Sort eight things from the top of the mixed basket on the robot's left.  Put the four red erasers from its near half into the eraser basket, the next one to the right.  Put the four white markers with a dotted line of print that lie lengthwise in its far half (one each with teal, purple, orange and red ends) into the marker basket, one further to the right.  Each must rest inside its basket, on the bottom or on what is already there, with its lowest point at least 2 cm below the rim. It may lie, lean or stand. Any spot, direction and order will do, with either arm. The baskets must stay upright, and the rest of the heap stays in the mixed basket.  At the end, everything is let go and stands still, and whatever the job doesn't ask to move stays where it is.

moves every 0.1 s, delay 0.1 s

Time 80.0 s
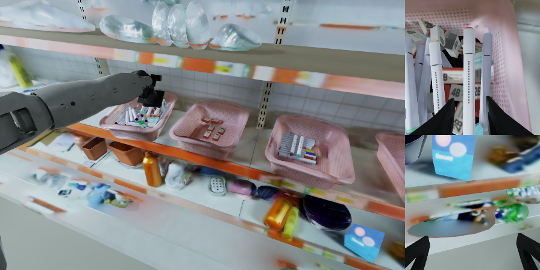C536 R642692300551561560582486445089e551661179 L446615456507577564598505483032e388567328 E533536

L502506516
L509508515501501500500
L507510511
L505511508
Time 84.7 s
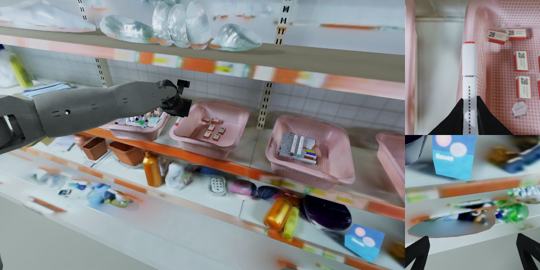C536 R642692300551561560582486445089e551661179 L482610430519571568595505469013e386567327 E533536

L573495475500509499490e532516522
L574501473499509500490e536516523
L576509469498510501490
L575505470498509500490
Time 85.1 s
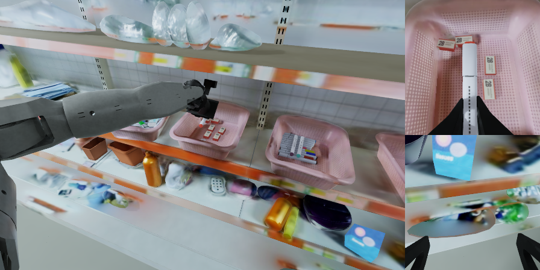C536 R642692300551561560582486445089e551661179 L508607421526570566591504459013e398572334 E533536

L572498473499509500490
L572497474500509500490
L573496474500509499490
L572497473499508499490
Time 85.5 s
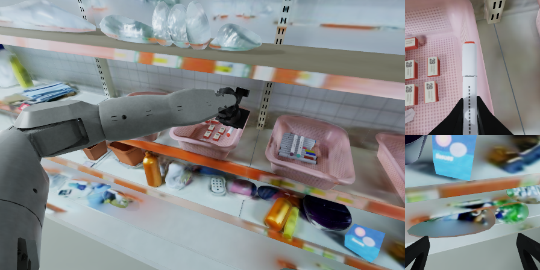C536 R642692300551561560582486445089e551661179 L535609409533572561586505449013e415577342 E533536

L571497473499508500490
L572497473500509500490
L573496473500509499490e554493513
L572497472499509499490e555490512
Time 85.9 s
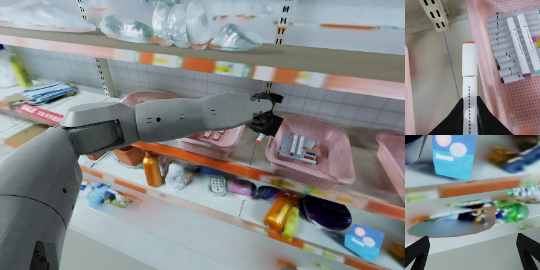C536 R642692300551561560582486445089e551661180 L561610399538573557580504440013e434579347 E533536

L571491475500508499490
L572489477500507499490
L566504489499502501490
L560517501498498502490e565492499
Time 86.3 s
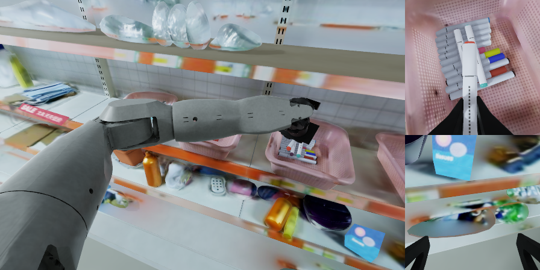C536 R642692300551561560582486445089e551661180 L586610390543574552575503434013e455578349 E533536

L544528517497492504490e559492496
L532528528497489504490e555497493
L525523533497487503490
L520524532497487503490
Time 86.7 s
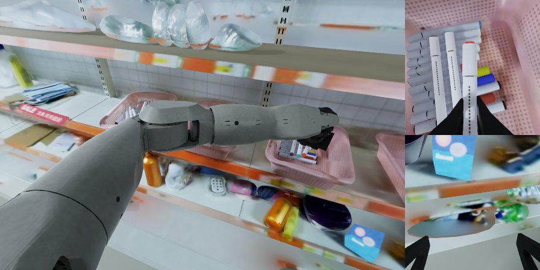C536 R642692300551561560582486445089e551661180 L600623398532578553582506442013e476578347 E533536

L516526522498491502490
L512525513498494502490
L509522501
L506516498
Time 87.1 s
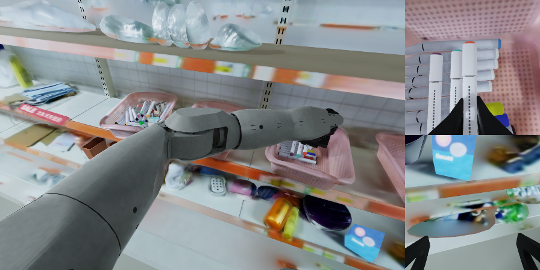C536 R642692300551561560582486445089e551661180 L604631408522581555588507454013e490580342 E533536

L505506496500501499514
L503500499501500499508
L502498500501500500506
L501498501
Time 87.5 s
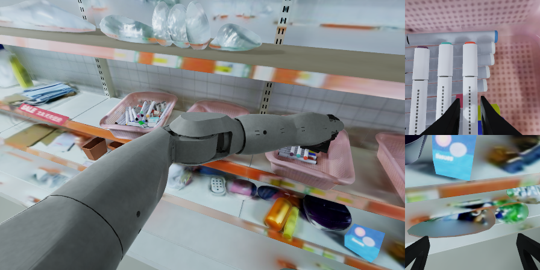C536 R642692300551561560582486445089e551661180 L606635407522581554588507454021e492582341 E533536

L502498500
L502498500
L501498500
L501498500
L501498499
L502498499
L502498500
L502498500
L502498499
L501498499
L501498500
L502498500
L502498499
L502498499
L502498500
L502498500
L502498499
hold
L501498500
L501498500
L501498499
L502498499
L502498500
L502499499
L502498499
L502498499
L502498500
L501487498
L499476496501501499500
L495465482503508497500
L488458472504512494500
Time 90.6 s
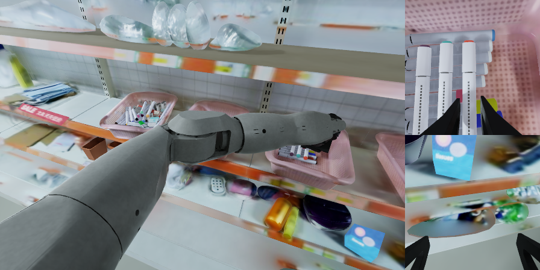C536 R642692300551561560582486445089e551661179 L606632404523581554587508451021e489580342 E533536

L476454464506515493500
L469454461507517492500
L452461473506512493500e423479512
L436466486505507494500e417479508
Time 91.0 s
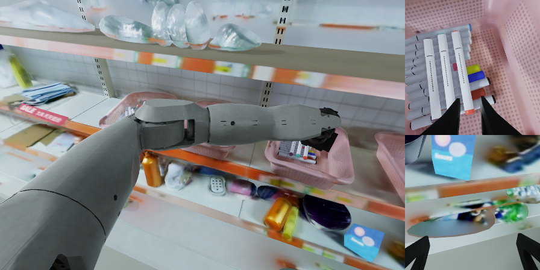C536 R642692300551561560582486445089e551661180 L599617391540575553577504436021e470576348 E533536

L422475506504499496500e417483503
L411486520502493498500e417488498
L406492527501490499500e418491493
L403496531500488499500e420493489
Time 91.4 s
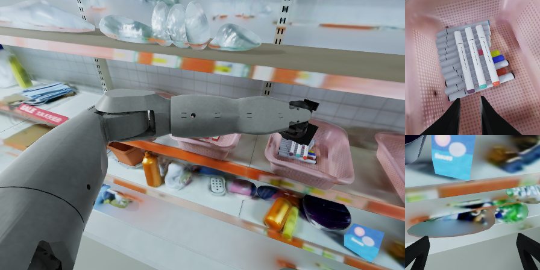C536 R642692300551561560582486445089e551661180 L579610392543571555577503436021e448572350 E533536

L403498532500487499514e423494485
L404498532500487499514e427494482
L405499533500487499508e430494479
L406500532500487500500e434494476
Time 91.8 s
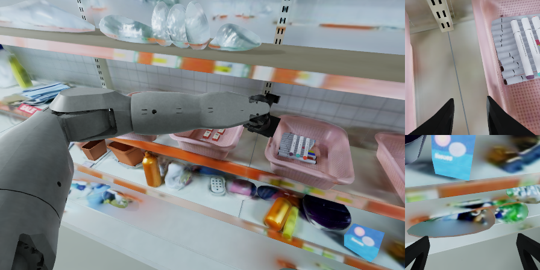C536 R642692300551561560582486445089e551661180 L552610402536571561584503446033e426570347 E533536

L409498532500487499500e439494475
L413497530500488499500e444494474
L418498528500489499500e451495474
L423499526500490499500
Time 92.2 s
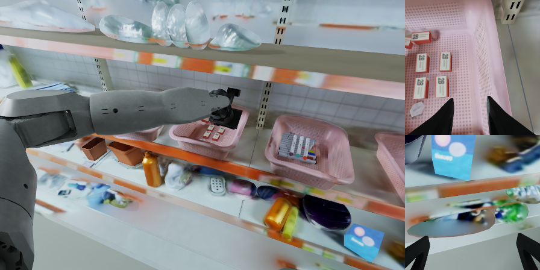C536 R642692300551561560582486445089e551661179 L521610414527571565591502459034e405568339 E533536

L428500524500490500500
L431499524500490500500
L433498525500491499500
L432498524501491499500
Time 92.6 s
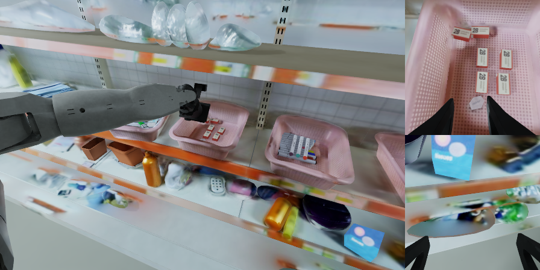C536 R642692300551561560582486445089e551661179 L494610423520571568596501471034e391566330 E533536

L429498525501490500500
L429498525501490500500
L431498524501490500500
L432498523500491500500
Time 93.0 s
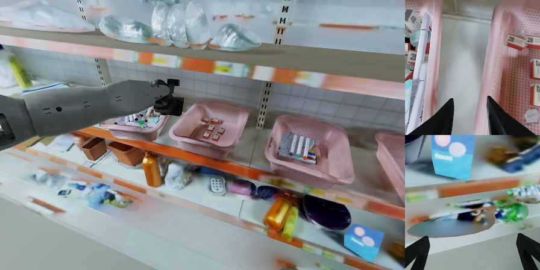C536 R642692300551561560582486445089e551661179 L467610434511570570599500484034e381564323 E533536

L434500523500491500500
L436500524501491500500
L452506525500493500500
L466512526498495500500
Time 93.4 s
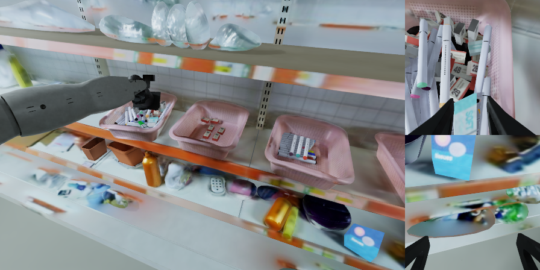C536 R642692300551561560582486445089e551661179 L442610444503569572600500496034e377563318 E533536

L485515521497498500500
L502514516
L509508508
L506503503
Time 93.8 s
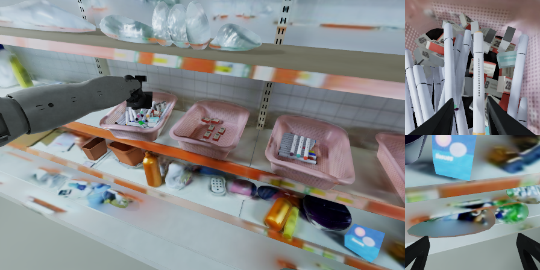C536 R642692300551561560582486445089e551661179 L435615452500571570600500500034e379564321 E533536

L502500501
hold
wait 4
L500502507
L500505513
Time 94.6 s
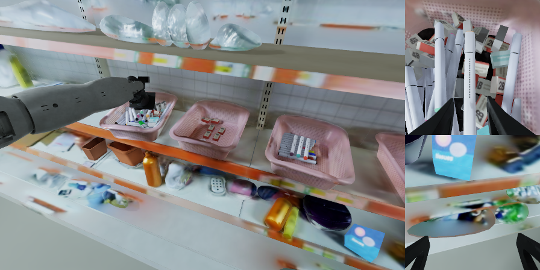C536 R642692300551561560582486445089e551661179 L437615453501571570600499499034e381565322 E533536

L500508515
L505509514499502500500
L505510511
L503510508
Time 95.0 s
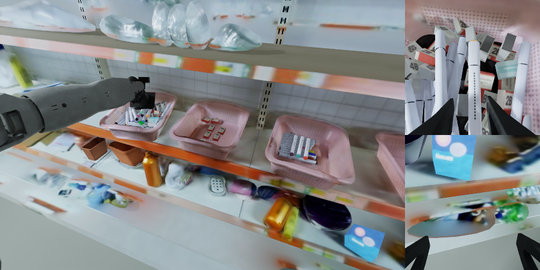C536 R642692300551561560582486445089e551661179 L436618458502571570600499498034e384566325 E533536

L501510505
L501510503
L502506502500500500467
L502502501500500500467
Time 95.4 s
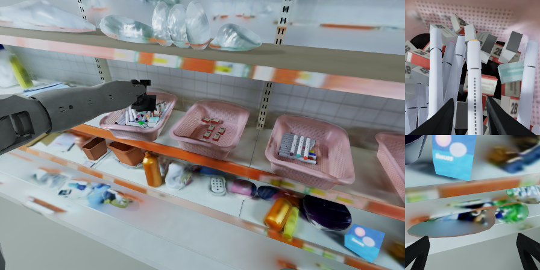C536 R642692300551561560582486445089e551661179 L435622460501572570600501498026e386567326 E533536

L505501500500501499482
L507501499499501499488
L506501499499501499488
L506500499500500499488
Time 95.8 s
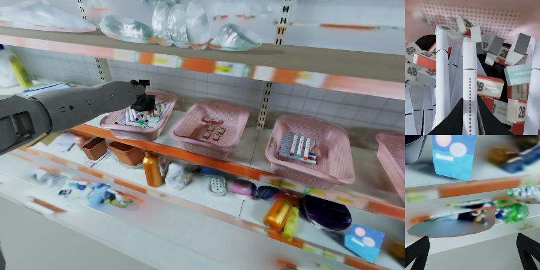C536 R642692300551561560582486445089e551661179 L434622461500571570600501499013e386567327 E533536

L506494499
L506489498
L506479497
L505473496
L506477499
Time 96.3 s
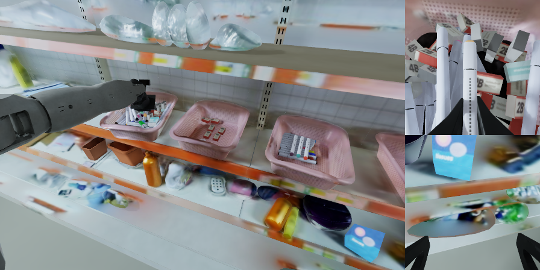C536 R642692300551561560582486445089e551661179 L435620459500573569600502499013e386567326 E533536

L501488501
L499497500
L498499499
L498499499
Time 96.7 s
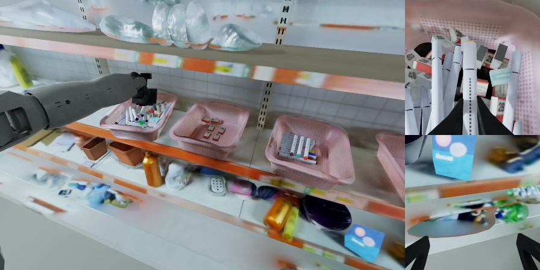C536 R642692300551561560582486445089e551661179 L438614460502571570600499498013e386566326 E533536

L498499499
hold
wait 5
L500495488501500500490
L501491475503500500490
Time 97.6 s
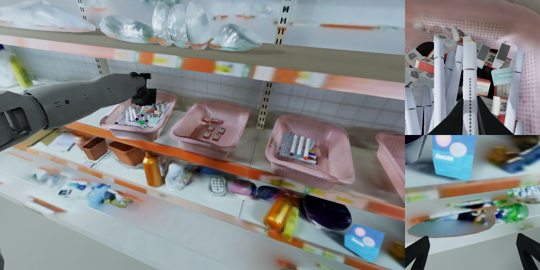C536 R642692300551561560582486445089e551661179 L437614459501571570600500498013e384565325 E533536

L504487462506501500490
L505486456507501501490
L525490460504504500490
L544494468502506500490
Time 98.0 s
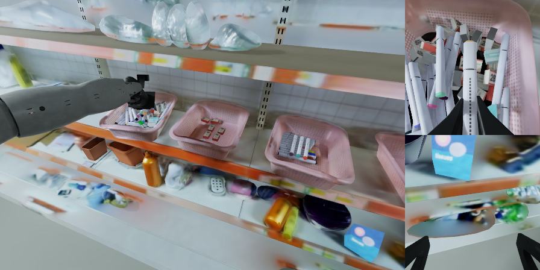C536 R642692300551561560582486445089e551661179 L439610444502566575600500497013e376563317 E533536

L562497476501508500490
L573498479500509499490
L575498481500509499490
L572498482500509500490
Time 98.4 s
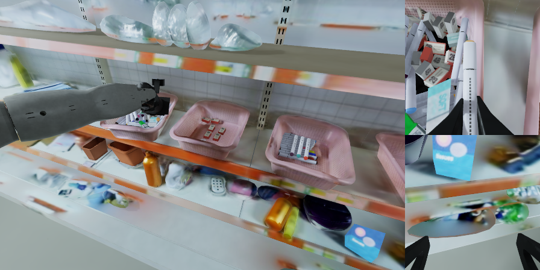C536 R642692300551561560582486445089e551661179 L459610434507566575599501489013e377564319 E533536

L570498482500509500490
L571497482500509499490
L572496481500509499490e530514524
L572496481500509500490e533516524
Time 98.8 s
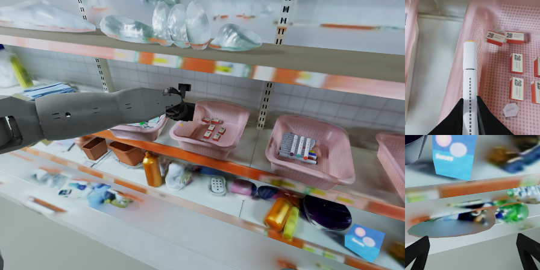C536 R642692300551561560582486445089e551661179 L485611426515567573598502478013e387567327 E533536

L575501478499509500490e537516525
L578509475498510501490
L577507474498510500490
L572499479499509500490
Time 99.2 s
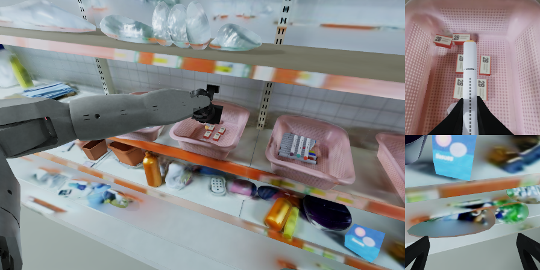C536 R642692300551561560582486445089e551661179 L511610419523567571595502468013e400572336 E533536

L570497480500508500490
L570495481500508499490
L572496479500509499490
L571497480500509500490
